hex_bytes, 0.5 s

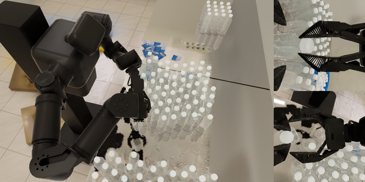R 5 822 408, -1 93 37, 100 1 2, 29. L 6 877 401, 9 34 -94, -100 0 -9, 86. Camera 1148, 0 84 55, 100 0 0

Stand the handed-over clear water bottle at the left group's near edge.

7FE804801800800800FFF8047FA80E8007E480294E
